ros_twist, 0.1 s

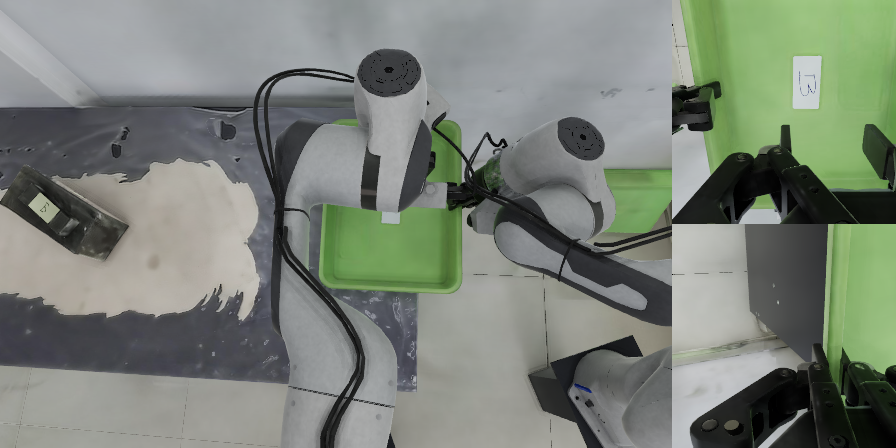R 444 -81 35, 14 35 -92, 34 86 38, 10. L 494 36 179, 1 0 -100, 40 92 0, 55. Camera 210 134 999, 28 2 -96, -32 -94 -12

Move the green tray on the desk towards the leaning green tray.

right_twist: {linear: {x: -0.001, y: -0.001, z: -0.003}, angular: {x: 0.00, y: 0.00, z: 0.00}}
right_gripper: {position: 0.000}
left_twist: {linear: {x: 0.003, y: -0.010, z: 0.000}, angular: {x: 0.00, y: -0.02, z: 0.01}}
left_gripper: {position: 0.054}
